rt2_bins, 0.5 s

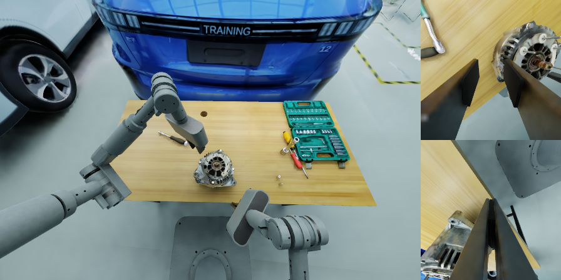R 328 -95 86, 19 11 -98, -82 57 -9, 0. L 546 57 165, -12 -20 -97, -61 -75 23, 36. Base. Head 0 63. Camera 305 0 710, 45 1 -89, 1 -100 0

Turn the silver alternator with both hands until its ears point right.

0 128 128 128 128 128 128 255 113 111 146 121 116 56 151 128 128 128 128 128
